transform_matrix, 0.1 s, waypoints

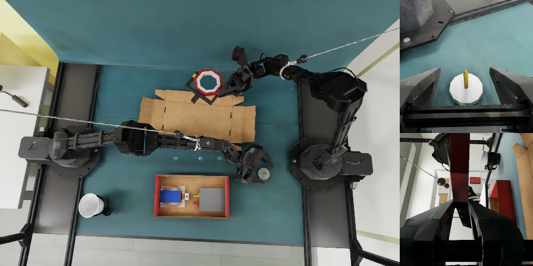R 209 -86 178, -57 82 3, 0 3 -100, 15. L -49 -272 39, -39 -84 -38, -90 43 -1, 64. Camera -151 -23 1026, 24 1 -97, 5 -100 0
right matrix: 0.823 -0.005 -0.568 0.209 0.568 0.034 0.822 -0.086 0.015 -0.999 0.030 0.178; gripper: 0.015
left matrix: -0.168 -0.904 -0.394 -0.049 -0.339 0.428 -0.838 -0.272 0.926 -0.007 -0.378 0.039; gripper: 0.064

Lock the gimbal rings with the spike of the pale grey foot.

right matrix: 0.820 -0.007 -0.572 0.209 0.572 0.028 0.820 -0.087 0.010 -1.000 0.027 0.178; gripper: 0.000
left matrix: -0.207 -0.903 -0.377 -0.045 -0.413 0.430 -0.803 -0.264 0.887 -0.011 -0.462 0.020
